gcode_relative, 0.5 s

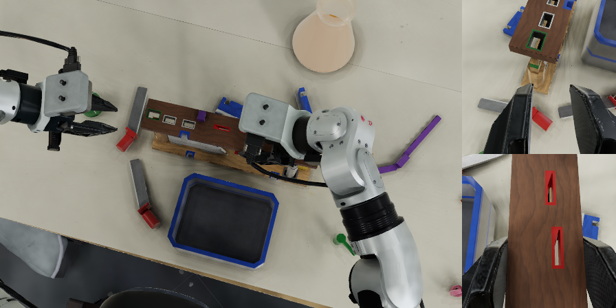R 337 -17 117, 4 70 -71, 100 -2 3, 44. L 313 175 146, 18 -75 -64, -97 -24 1, 24. Camera 102 -44 918, 25 6 -97, 22 -98 0

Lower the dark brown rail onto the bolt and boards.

T1 G91 G1 X-0.5 Y0.5 Z-0.9 A0.4 B0.4 C-0.5 S0.0
T2 G91 G1 X-0.2 Y0.0 Z0.2 A0.0 B0.0 C0.0 S24.5
